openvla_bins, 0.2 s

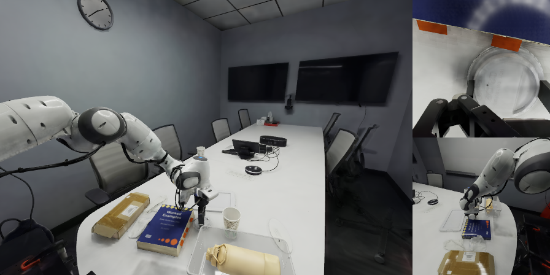R -20 428 844, 1 97 24, 4 -24 97, 76. Camera 649, -1 -96 -26

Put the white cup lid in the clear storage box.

128 128 128 128 129 128 101
